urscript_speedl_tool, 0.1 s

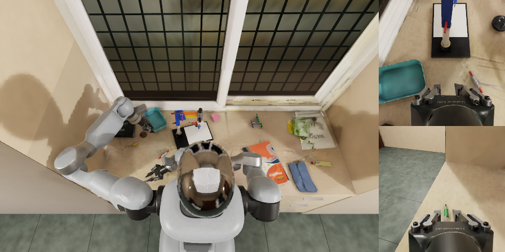R -277 1258 371, -78 59 -22, -27 0 96, 24. L -243 1141 642, 35 93 10, 27 0 -96, 30. Camera 1309, -2 86 50, 100 2 0

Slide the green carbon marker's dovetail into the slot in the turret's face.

speedl(in_tool([-0.015, -0.003, 0.019, 0.00, 0.00, 0.00]), a=5) # right
rq_move(195) # right
speedl(in_tool([0.004, 0.004, 0.004, 0.00, 0.00, 0.00]), a=5) # left
rq_move(184) # left
